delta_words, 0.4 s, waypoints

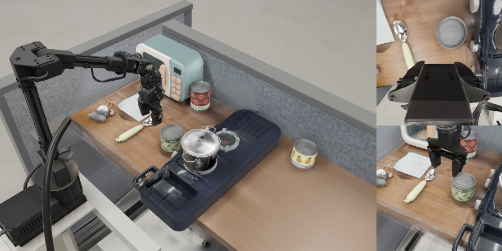R -101 666 764, 1 100 0, 61 -1 -79, 45. Camera 787, 0 68 74, 100 0 0

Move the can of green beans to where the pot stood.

R right 1 up 2 near 3 cw 1 open 1
